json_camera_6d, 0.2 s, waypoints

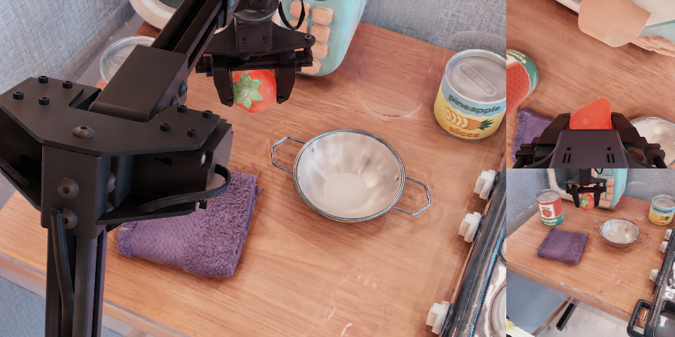R 1 -72 678, 0 57 82, 100 -6 4, 37. Camera 599, 0 -56 -83
{"arm": {"position": [0.001, -0.072, 0.678], "rotation": [-0.073, -0.822, 0.564, 0.997, -0.060, 0.041], "gripper": 0.037}}

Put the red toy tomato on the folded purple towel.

{"arm": {"position": [-0.014, -0.050, 0.663], "rotation": [-0.098, -0.822, 0.561, 0.995, -0.082, 0.053], "gripper": 0.027}}
